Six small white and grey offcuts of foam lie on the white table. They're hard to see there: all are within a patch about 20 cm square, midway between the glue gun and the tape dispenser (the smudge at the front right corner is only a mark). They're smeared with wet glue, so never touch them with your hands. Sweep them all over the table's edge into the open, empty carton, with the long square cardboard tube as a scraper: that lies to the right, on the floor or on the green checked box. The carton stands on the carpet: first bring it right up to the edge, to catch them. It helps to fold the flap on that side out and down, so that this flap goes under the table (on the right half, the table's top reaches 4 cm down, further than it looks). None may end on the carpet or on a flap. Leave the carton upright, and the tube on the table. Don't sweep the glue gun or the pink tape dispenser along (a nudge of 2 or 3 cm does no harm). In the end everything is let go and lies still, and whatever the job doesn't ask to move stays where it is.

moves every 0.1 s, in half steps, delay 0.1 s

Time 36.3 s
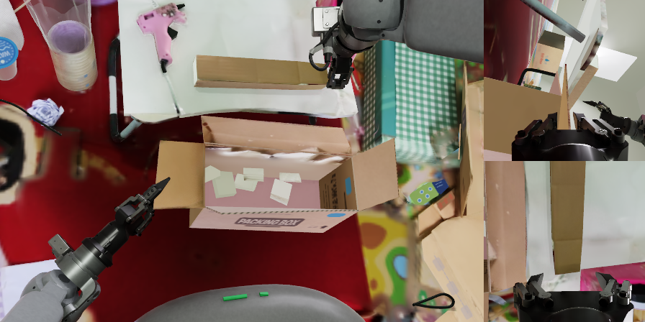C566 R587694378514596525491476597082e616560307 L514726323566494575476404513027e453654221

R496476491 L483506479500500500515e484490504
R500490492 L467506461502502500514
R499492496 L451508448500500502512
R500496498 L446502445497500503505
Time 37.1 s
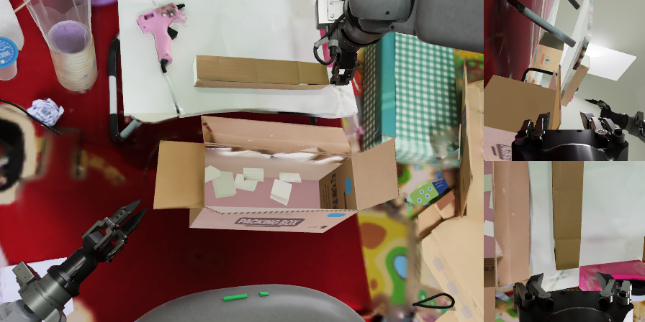C566 R586689376513596525491476597082e617555306 L501724309566494575477404513047e443647215

L482464491
L487472493
L489476495
L490478498
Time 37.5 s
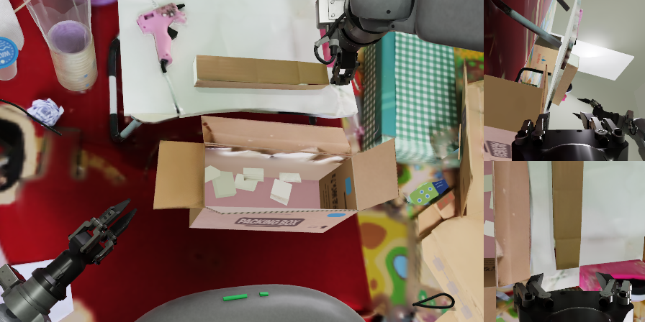C566 R587688376514596525491476597082e616554305 L496716307566494575477404513047e436640211

L492484498
L492486500
L492488500
L492488500
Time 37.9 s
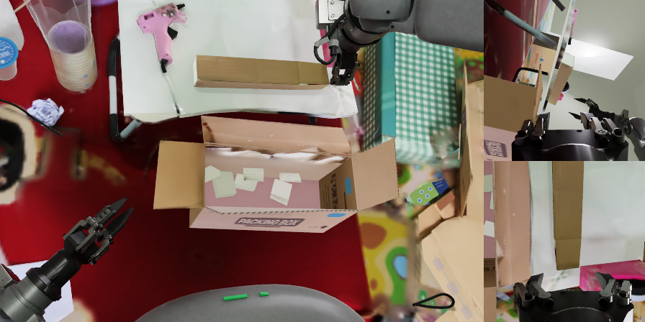C566 R586688376514596525491476597082e616554305 L495713307566494575477404513047e434638210

Re488494499 L492488498
Re488494499 L494492499
L496498499
hold
